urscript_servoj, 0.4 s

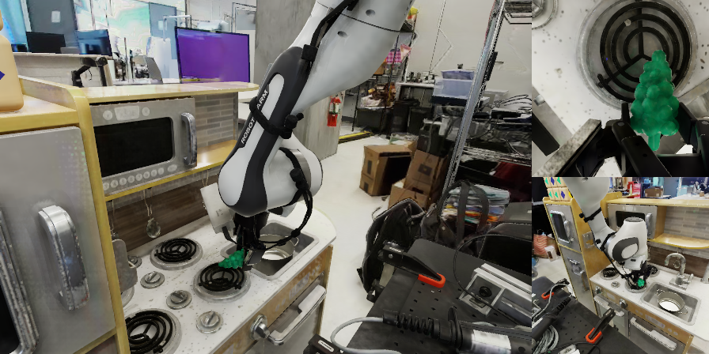R joints 2 55 -4 -103 14 168 103, 652 -31 119, 17 0 -98, 89 -44 16, 43. Camera 231 398 559, 60 -71 -36, -75 -66 5
servoj([0.0426, 0.9625, -0.0669, -1.8032, 0.2369, 2.9345, 1.8041])
rq_move(125)

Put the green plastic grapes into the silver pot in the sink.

servoj([-0.0777, 0.9527, -0.0860, -1.6699, 0.1999, 2.7190, 1.6218])
rq_move(245)
